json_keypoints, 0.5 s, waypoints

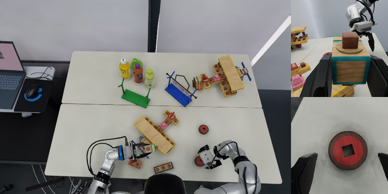R 190 -223 38, -20 47 -86, 92 38 0, 73. L 216 51 165, 17 -98 10, -97 -19 -16, 31. Camera 41 49 1048, 44 2 -90, 2 -100 -2
{"right": {"points": [213.4, -278.8, 142.0, 147.0, -240.7, 38.5, 232.9, -204.9, 38.4]}, "left": {"points": [195.0, 168.3, 153.0, 190.9, 45.9, 161.1, 240.6, 55.6, 169.3]}}

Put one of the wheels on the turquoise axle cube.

{"right": {"points": [211.6, -271.0, 120.0, 145.3, -233.0, 16.2, 231.9, -197.3, 16.3]}, "left": {"points": [195.0, 168.3, 153.2, 198.1, 47.3, 162.3, 233.4, 54.1, 168.1]}}
